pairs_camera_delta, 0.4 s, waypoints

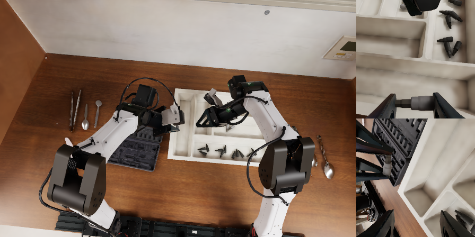R 91 23 771, -74 41 53, 60 3 80, 43. L -8 29 785, 69 23 68, 7 92 -38, 33. Camera 845, 2 -43 -90

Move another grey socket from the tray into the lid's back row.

R: position x=+45 y=-12 z=+18 rotation rx=+14.8 ry=+3.2 rz=-18.0 grip=-1 | L: position x=-51 y=-24 z=+24 rotation rx=+2.7 ry=-11.0 rz=+10.7 grip=-6
